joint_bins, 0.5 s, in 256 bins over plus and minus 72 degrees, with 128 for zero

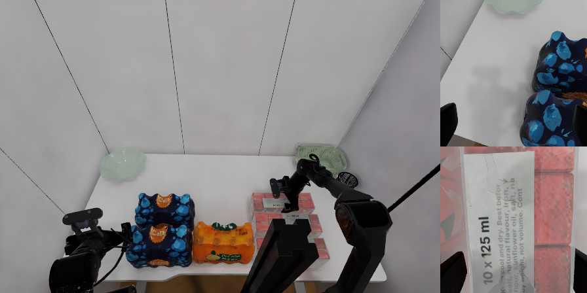R joints 6 109 -75 14 61 -93, 351 -225 96, -3 21 -98, 100 3 -3, 82. L joints 16 26 -41 1 65 -1, 146 348 271, 65 21 -73, 28 -96 -2, 99. Camera -115 51 891, 70 -2 -72, 0 -100 3

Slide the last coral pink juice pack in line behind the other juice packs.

129 127 127 128 129 129 212 128 128 128 128 128 128 255
